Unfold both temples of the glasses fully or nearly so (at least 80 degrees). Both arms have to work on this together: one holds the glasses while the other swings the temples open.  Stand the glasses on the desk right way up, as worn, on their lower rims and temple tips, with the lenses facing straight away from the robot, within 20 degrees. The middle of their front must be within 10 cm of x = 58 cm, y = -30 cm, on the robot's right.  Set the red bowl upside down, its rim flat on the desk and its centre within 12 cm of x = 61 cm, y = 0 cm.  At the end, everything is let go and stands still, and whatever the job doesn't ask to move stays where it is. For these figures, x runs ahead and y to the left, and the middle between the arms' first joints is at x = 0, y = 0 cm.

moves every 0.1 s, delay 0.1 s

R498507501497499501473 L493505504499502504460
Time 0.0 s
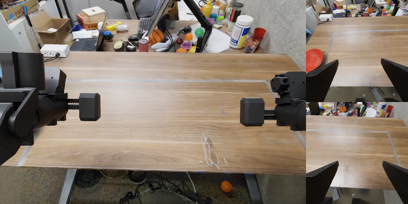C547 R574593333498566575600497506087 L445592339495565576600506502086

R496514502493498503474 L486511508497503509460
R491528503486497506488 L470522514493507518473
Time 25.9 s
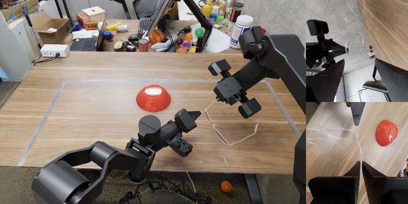C547 R555612362471593524450464578002 L536619352580498560478592532061

R525514512492530506498 L442492529486479510500
R527514512492531506498 L437491522486479509500
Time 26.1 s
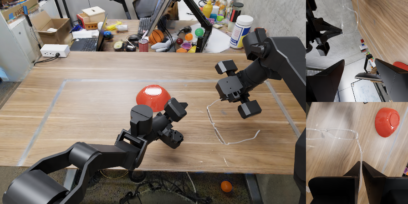C547 R560615364473593525467466588002 L525618359571510570468593519061

R527514512493531506498 L435492515486479509500
R528514511494531506498 L434493505487479509500
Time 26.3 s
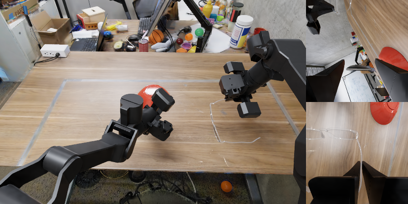C547 R565618366476593526489471595002 L512616364559521578460592505061

R528514510494531507498 L434492498487480509500
R528515508494532507498 L438493491488482508500
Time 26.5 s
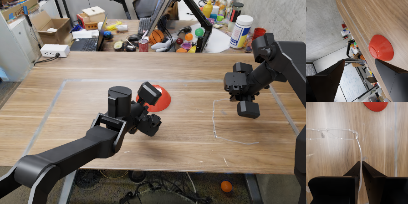C547 R571620368478594527511474596002 L499615365545532583455589491061

R529515508494532507498 L443494487488483508500
R529514507495531507498 L458495487491487506500
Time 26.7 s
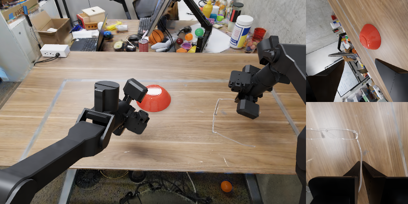C547 R577623370481594528534479592002 L486613363533541585452585477061

R528514507495531507498 L470496489494491504500
R529514506496531507498 L485498494497496502500
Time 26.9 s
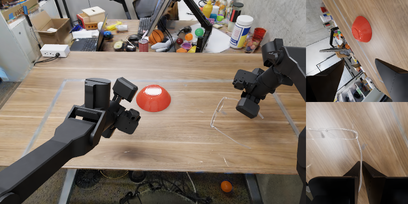C547 R583626371483594529553484583002 L478613361523548585451581468061

R529514505496532507498 L493499497
R530515504496532507498 L497499499
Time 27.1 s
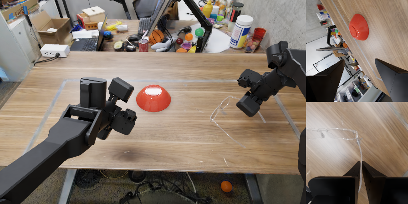C547 R589629372486594530571489569002 L476612360521549584451580466061

R529514504496532507498
R529514503497531507498
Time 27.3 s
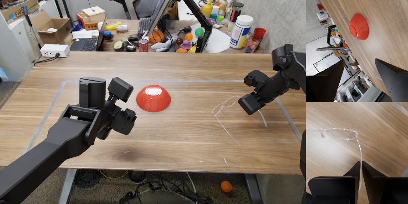C547 R595632372489595530585494552002 L475612360521549584451580466061

R528515502497530506498
R523517501498525505498
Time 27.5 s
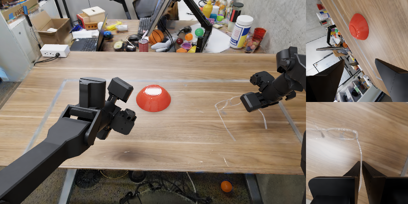C547 R601635372492595530595498532002 L475612360521549584451580466061

R519519501499520504498
R512520501499512503498
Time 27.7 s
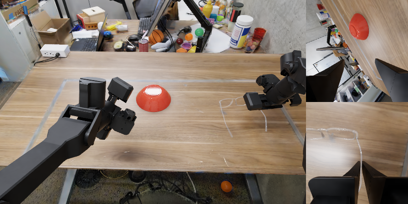C547 R605638372495595530599501515002 L475612360521549584451580466061

R508520501499507502498
R503515500500503501498
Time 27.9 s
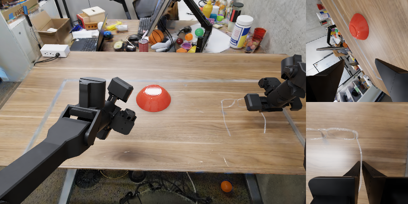C547 R607642372495595530600503508002 L475612360521549584451580466061

R501510500
R500505500
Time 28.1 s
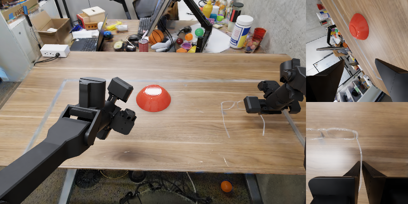C547 R608645372495595530600503507002 L475612360521549584451580466061

hold
hold
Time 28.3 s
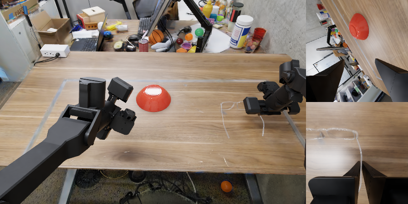C547 R608646372495595530600503507002 L475612360521549584451580466061

hold
R500501500
R500504498
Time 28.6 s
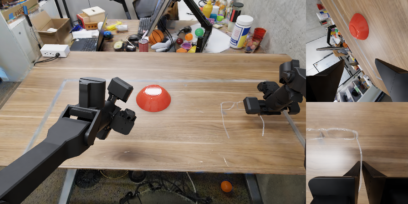C547 R608646372495595530600503507002 L475612360521549584451580466061

R500505498
R501505498
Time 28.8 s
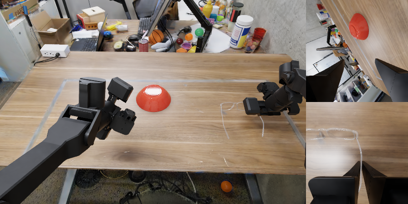C547 R608647371495595530600503507002 L475612360521549584451580466061

R500503498
R501503498
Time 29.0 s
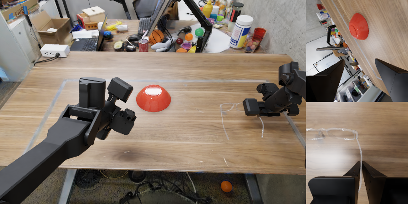C547 R608647371495595530600503506002 L475612360521549584451580466061

R500504498
R500505498
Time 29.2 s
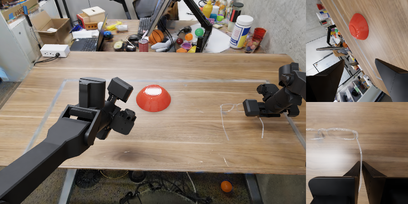C547 R608648370495595530600503506002 L475612360521549584451580466061

R500504498
R500503499
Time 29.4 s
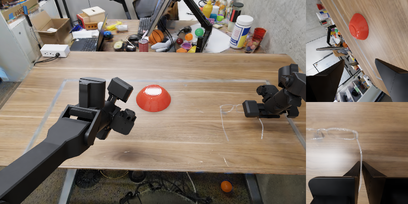C547 R607649370495595530600503506002 L475612360521549584451580466061

R500504498
R501504498
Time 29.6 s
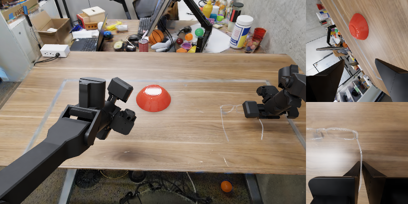C547 R608649370495595530600503506002 L475612360521549584451580466061

R501504498
R500500500
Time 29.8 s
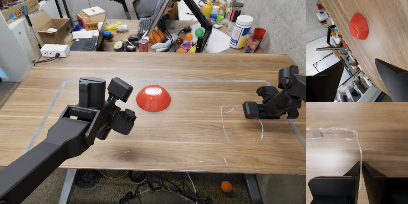C547 R608650369495595531600503506002 L475612360521549584451580466061

R500500500
hold
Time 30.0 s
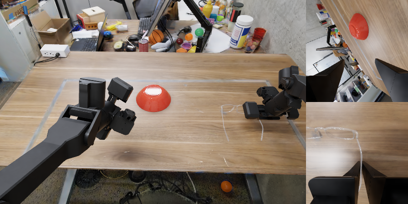C547 R608650369495595530600503506002 L475612360521549584451580466061

hold
hold
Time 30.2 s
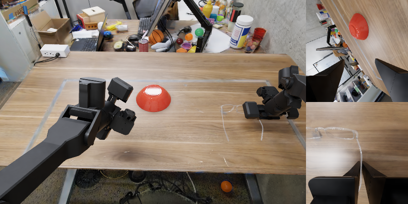C547 R608650369495595530600503506002 L475612360521549584451580466061

hold
R500501500500500500528
R500501500500500500528
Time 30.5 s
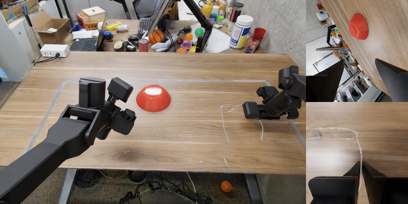C547 R608650369495595530600503506005 L475612360521549584451580466061

R501500500500500500522
hold
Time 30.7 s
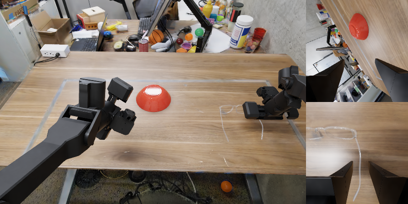C547 R608650369495595530600503506030 L475612360521549584451580466061

hold
hold
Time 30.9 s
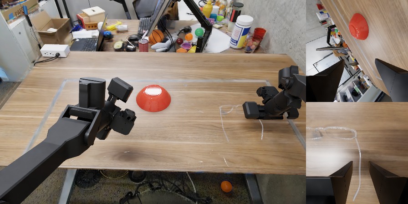C547 R608650369495595530600503506030 L475612360521549584451580466061

hold
R500499499
R500497499
R499491494
R499482490
R500473481
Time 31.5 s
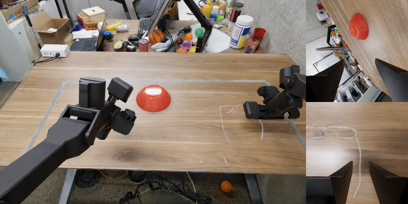C547 R608647368495595530600503506030 L475612360521549584451580466061

R500468474
R499465466
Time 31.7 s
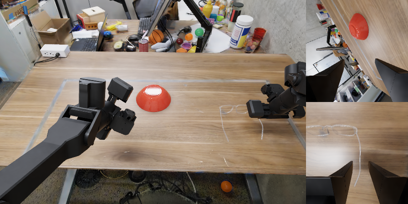C547 R608642364495595530600503506030 L475612360521549584451580466061

R499465462
R498466463
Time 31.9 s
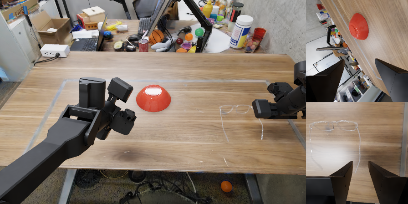C547 R608634357495595530600503506030 L475612360521549584451580466061

R499468465
R499476474
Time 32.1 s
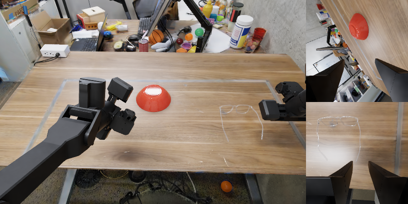C547 R608627350495595531600503506030 L475612360521549584451580466061

R499484482
R499494491
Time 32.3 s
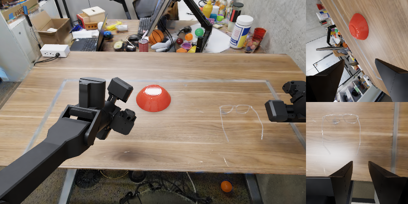C547 R608622345495595531600503506030 L475612360521549584451580466061

R500498497
hold
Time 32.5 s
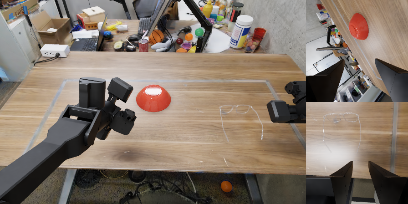C547 R607621344495595531600503506030 L475612360521549584451580466061

hold
hold
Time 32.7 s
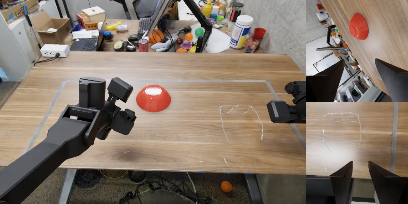C547 R607621344495595531600503506030 L475612360521549584451580466061

hold
hold
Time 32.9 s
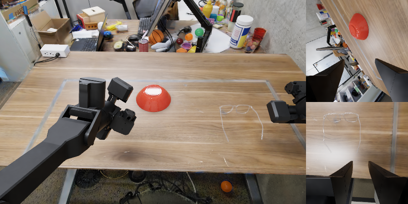C547 R607621344495595531600503506030 L475612360521549584451580466061

hold
hold
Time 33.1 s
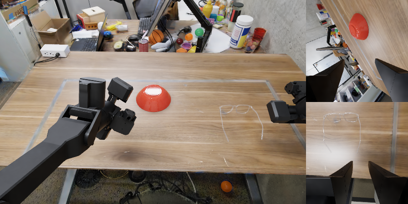C547 R607621344495595531600503506030 L475612360521549584451580466061

hold
hold
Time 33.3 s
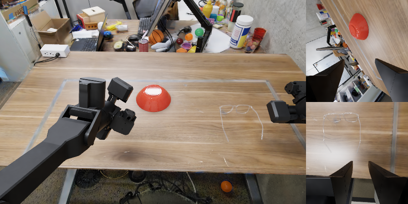C547 R607621344495595531600503506030 L475612360521549584451580466061

hold
hold
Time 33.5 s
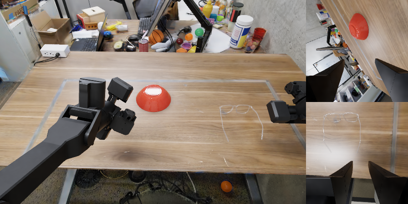C547 R607621344495595531600503506030 L475612360521549584451580466061

hold
hold
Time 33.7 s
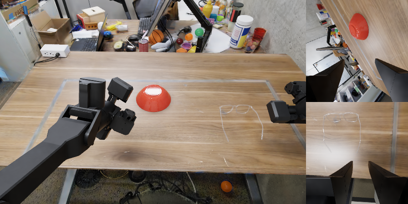C547 R607621344495595531600503506030 L475612360521549584451580466061

done
